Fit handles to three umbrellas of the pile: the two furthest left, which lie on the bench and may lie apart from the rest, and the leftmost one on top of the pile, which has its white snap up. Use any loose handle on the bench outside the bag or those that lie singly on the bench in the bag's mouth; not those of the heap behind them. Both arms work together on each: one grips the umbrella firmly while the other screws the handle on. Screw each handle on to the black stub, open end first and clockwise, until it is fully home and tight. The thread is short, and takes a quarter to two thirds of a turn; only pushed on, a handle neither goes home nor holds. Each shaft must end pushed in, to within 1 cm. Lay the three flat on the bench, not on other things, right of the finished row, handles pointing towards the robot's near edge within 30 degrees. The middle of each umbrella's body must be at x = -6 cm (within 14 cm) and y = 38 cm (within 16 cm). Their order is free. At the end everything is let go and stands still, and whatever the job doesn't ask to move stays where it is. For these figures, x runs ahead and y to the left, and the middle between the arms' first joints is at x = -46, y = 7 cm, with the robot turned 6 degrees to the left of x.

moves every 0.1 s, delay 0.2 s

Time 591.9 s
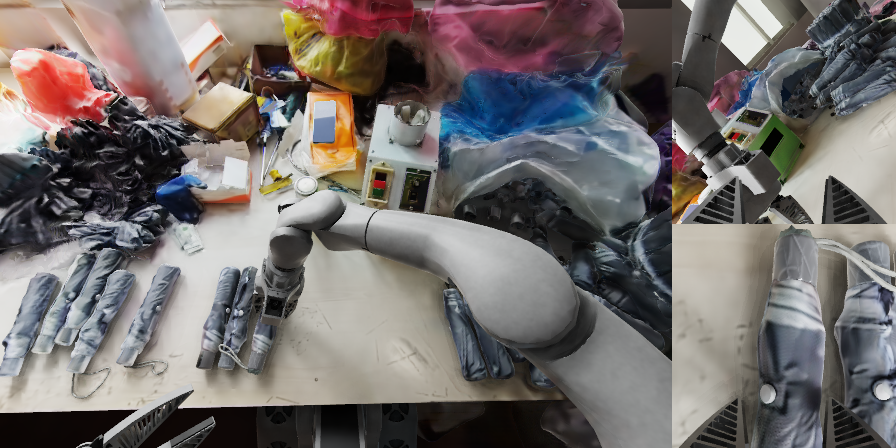C561 R463695290474595484404476512058e554584267 L452636244574520564536568436059e393568132

R507464509
R510455512
R512450512
R512450511e514477502
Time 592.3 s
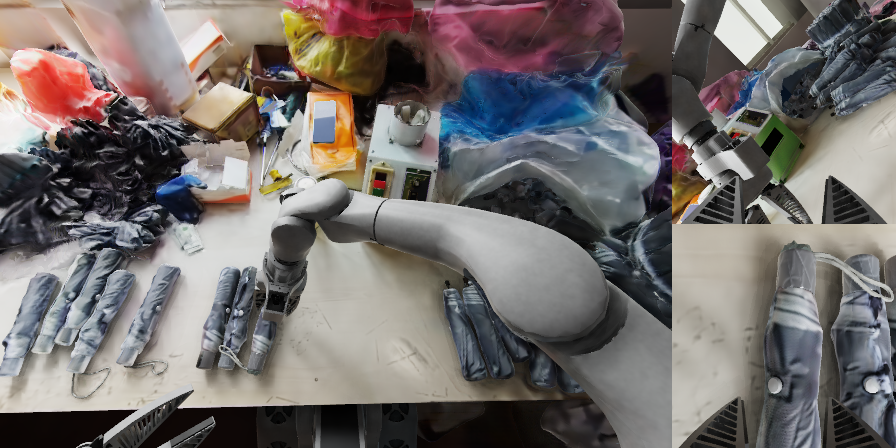C561 R466684291475595484404477512058e557578268 L452636244574520564536568436059e393568132

R509458510e510483501
R508469508
R504482504
R500492502
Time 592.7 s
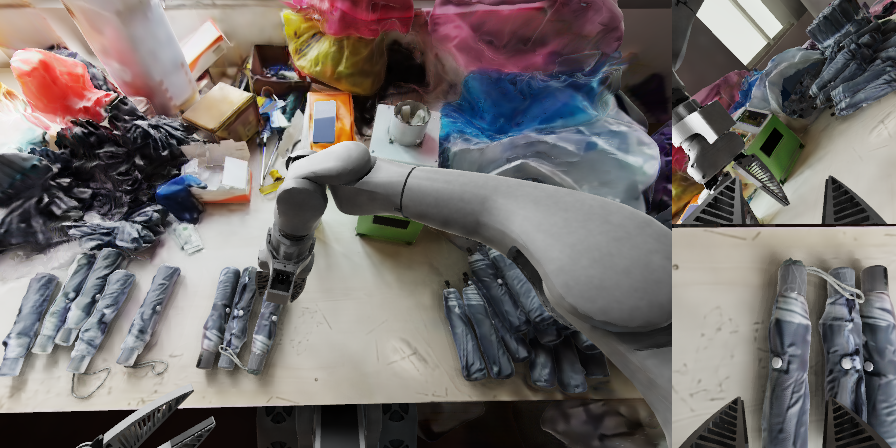C561 R470669294475595484404477512058e562571269 L452636244574520564536568436059e393568132

R499497500
R499498500
R499498500
R499498500
R499498500
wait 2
